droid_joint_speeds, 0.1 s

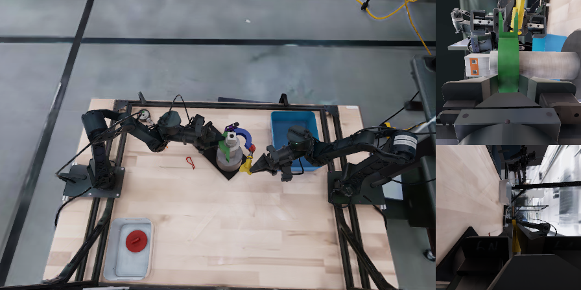R joints -21 87 21 52 -46 -99, 17 -94 155, -41 90 -17, -4 17 99, 6. L joints 30 109 36 73 36 -91, 121 18 170, -12 -99 1, -1 0 -100, 24. Camera -297 23 1031, 42 1 -91, 3 -100 1

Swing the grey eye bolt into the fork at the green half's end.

[0.22, -0.01, -0.04, 0.22, 0.38, 0.23, 1.00, 0.00, 0.00, 0.00, 0.00, 0.00, 0.00, 1.00]
